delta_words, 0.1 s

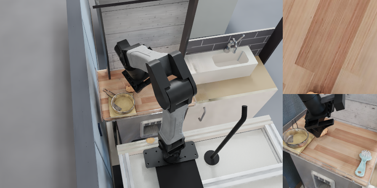R -25 868 567, 22 94 28, 56 11 -82, 60. Camera 903, 1 85 52, 100 -1 0

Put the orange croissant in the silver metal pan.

R left 1 down 12 away 1 tipaway 1 tipleft 1
